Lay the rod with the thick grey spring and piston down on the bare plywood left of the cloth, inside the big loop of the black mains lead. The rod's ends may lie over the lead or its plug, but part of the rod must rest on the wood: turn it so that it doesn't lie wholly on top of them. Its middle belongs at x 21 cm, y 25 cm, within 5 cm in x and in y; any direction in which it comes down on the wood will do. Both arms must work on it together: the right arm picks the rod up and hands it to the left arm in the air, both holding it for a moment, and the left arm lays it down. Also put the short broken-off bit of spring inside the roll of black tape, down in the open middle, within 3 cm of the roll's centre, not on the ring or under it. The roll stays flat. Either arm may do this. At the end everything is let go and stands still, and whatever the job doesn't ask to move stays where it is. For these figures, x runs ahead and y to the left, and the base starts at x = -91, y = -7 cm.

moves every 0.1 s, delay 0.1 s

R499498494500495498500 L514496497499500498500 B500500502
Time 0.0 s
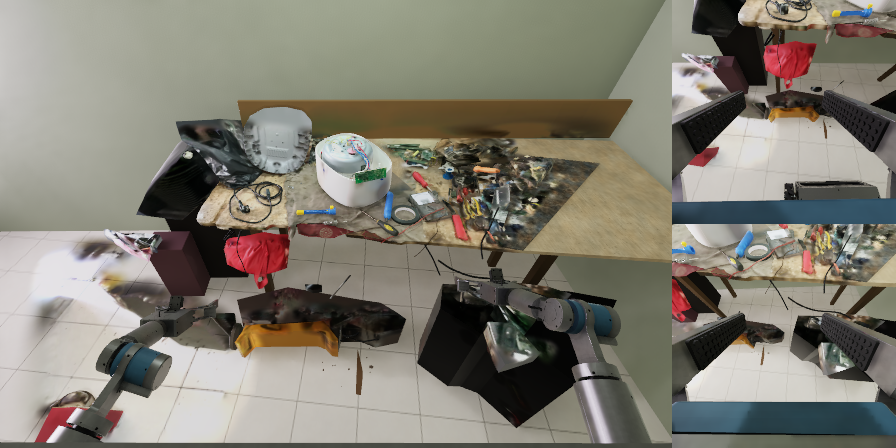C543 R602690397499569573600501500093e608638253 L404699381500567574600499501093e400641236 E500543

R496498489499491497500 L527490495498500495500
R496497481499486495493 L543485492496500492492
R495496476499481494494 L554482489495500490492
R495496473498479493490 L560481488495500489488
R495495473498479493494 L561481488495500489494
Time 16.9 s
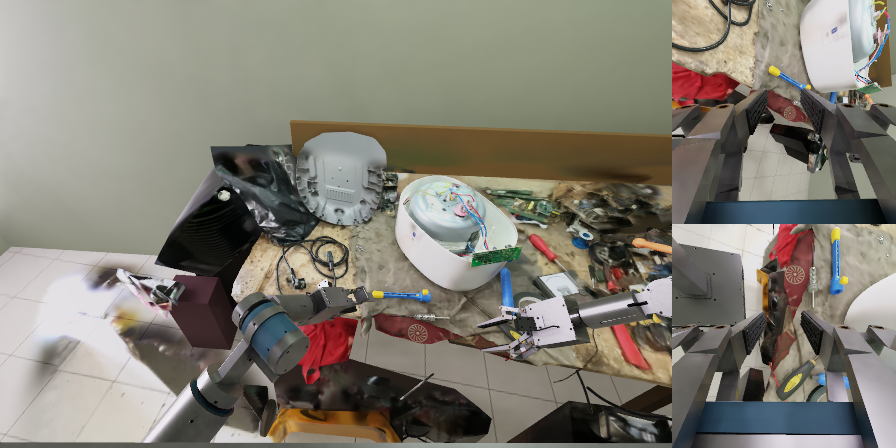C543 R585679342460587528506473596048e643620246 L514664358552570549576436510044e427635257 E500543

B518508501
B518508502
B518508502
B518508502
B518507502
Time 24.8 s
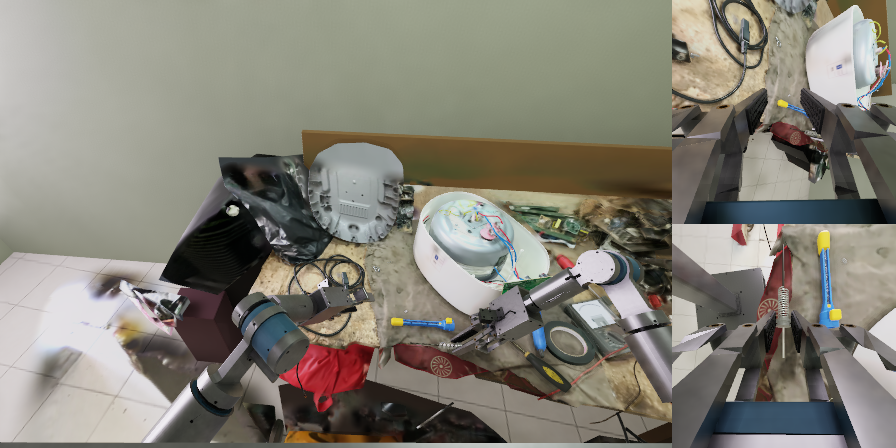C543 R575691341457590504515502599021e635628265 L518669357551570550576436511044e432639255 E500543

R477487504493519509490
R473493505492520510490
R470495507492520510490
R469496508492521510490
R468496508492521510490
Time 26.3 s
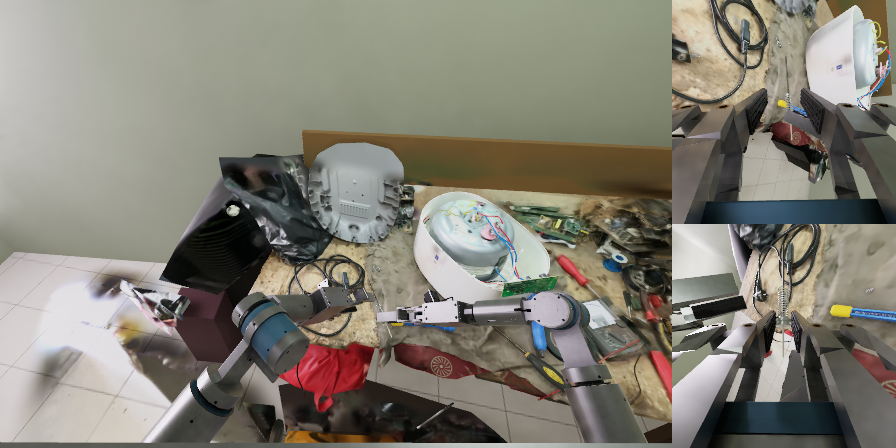C543 R529679353436568537576561520021e606643249 L518669357551570550576436511044e432639255 E500543

R492499503498506503490
R497500501e492501497
R500501500
hold
hold
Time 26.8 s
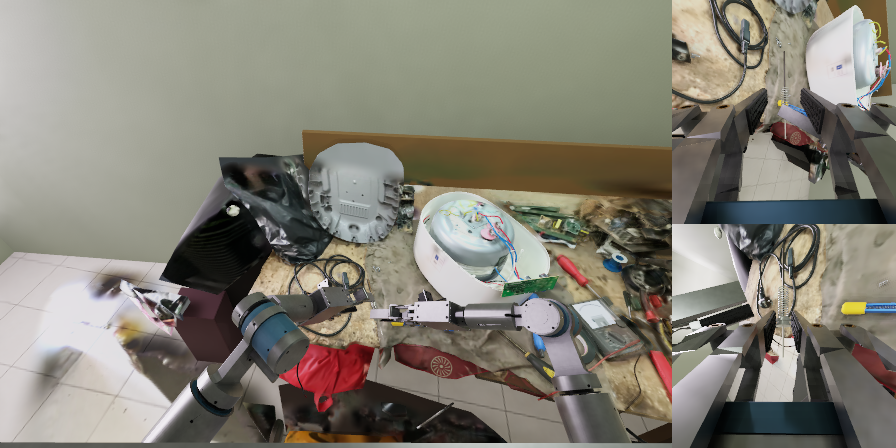C543 R527678354437566540575565512021e601643247 L518669357551570550576436511044e432639255 E500543

hold
L506507505
L511513510
L512515511500499500493e489498520
L512515511500499500493e484498524
L509515511501501501492
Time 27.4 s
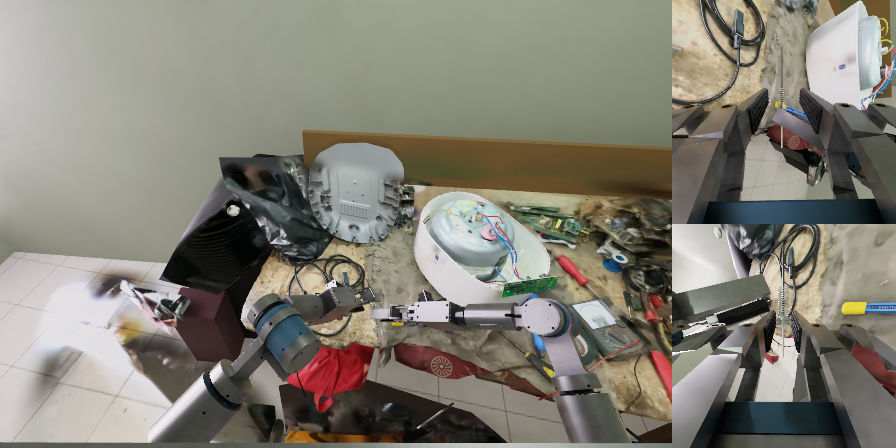C543 R527678354437566540575565513021e601643247 L523672360551570550575435513042e431639258 E500543

L508512510
L505506505500500500470e493498512
L501501501500500500472e492499510
L500499500500500501484
L500500500500500500493
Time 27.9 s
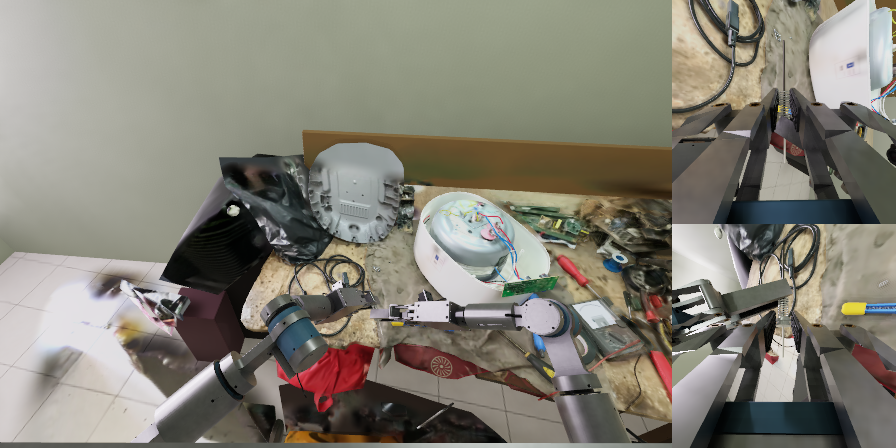C543 R527678354437566540575565513021e601643247 L526678363551570550576436512014e428638265 E500543

L500500500500500500493
L500501500500500500493
hold
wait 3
R500500500500500500519
R500500500500500500519
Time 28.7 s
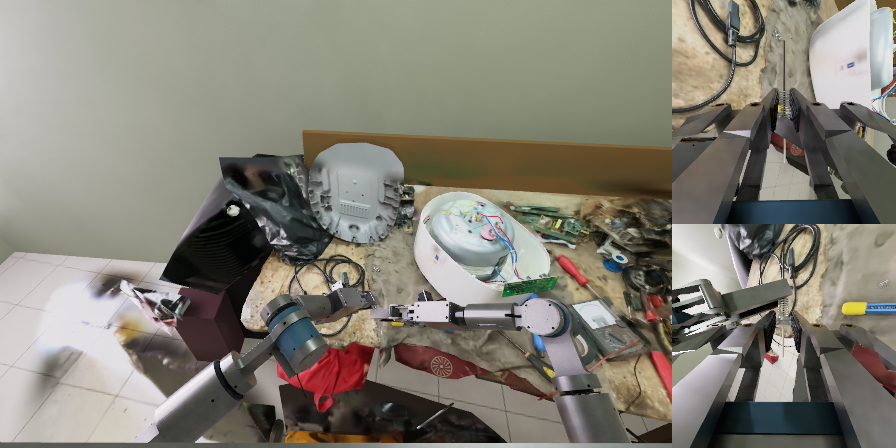C543 R526678354437566540575565513022e601643247 L526678363551570550576436512014e428638265 E500543

R500500500500500500516
hold
hold
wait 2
R508491494
R517483489
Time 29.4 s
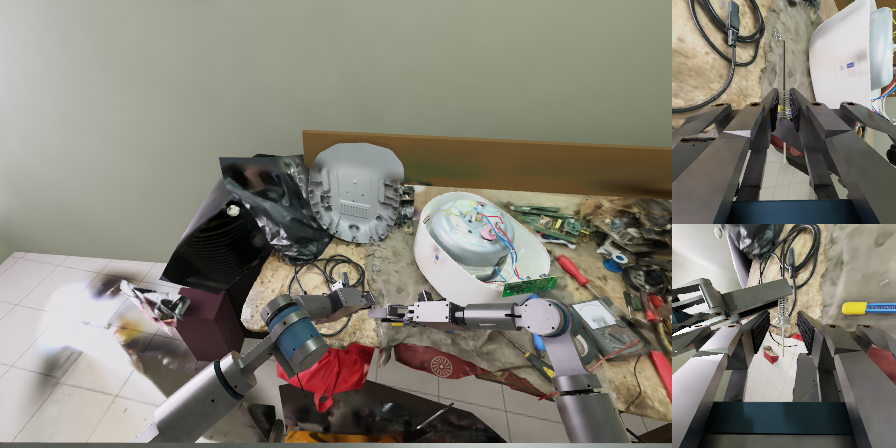C543 R527677354436566540575565513037e601643246 L526678363551570550576436512014e428637266 E500543

R520482489 L489502507499496504490e491496517
R518482489 L478503513498492507490e492492525
R509491494 L467505521497489512490
R502499499 L459509525495485515490
L460519525497486512490
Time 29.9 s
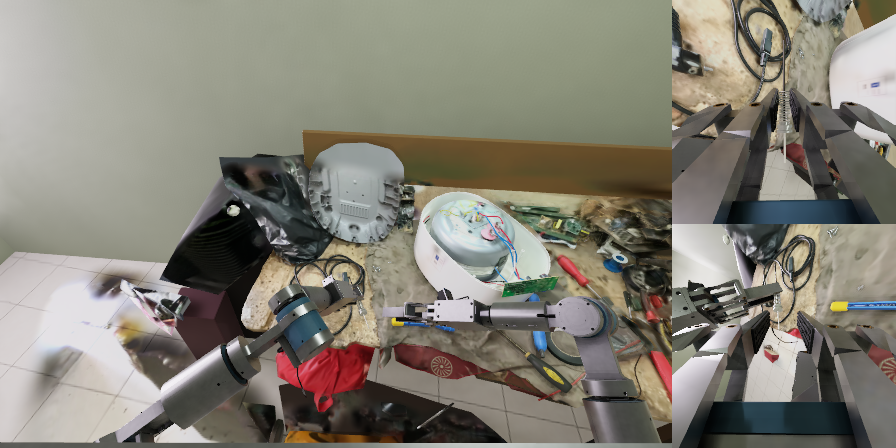C543 R534669350437566540575564513037e605643245 L514681369533578552581448526014e427634273 E500543

L463531522498490509490e492490522
L473531515498494506490e486492521
L482525511499497505490
L492513505
L498503501
